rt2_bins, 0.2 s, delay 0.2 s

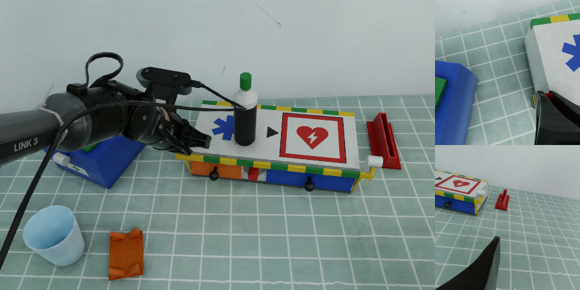R 170 -309 154, 95 -7 -30, -2 -99 17, 100. L 440 107 93, 54 -20 -82, -35 -94 0, 6. Camera 10 22 557, 66 3 -75, 0 -100 -4

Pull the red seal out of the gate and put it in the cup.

0 128 128 128 128 128 128 0 127 130 142 129 128 128 255
